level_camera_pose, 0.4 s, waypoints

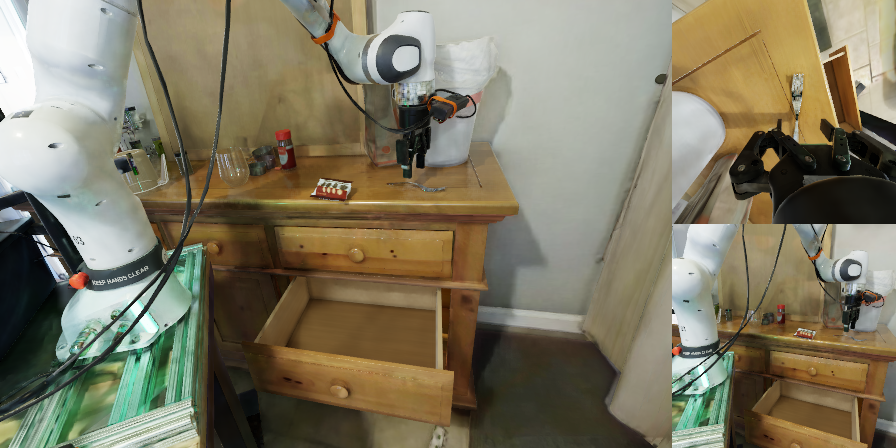R 168 304 807, -1 100 1, -61 0 -79, 70. Camera 354, -5 47 88, 99 11 0
R542576452499600501439500421070

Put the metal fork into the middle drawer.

R544579452500600500441500420070
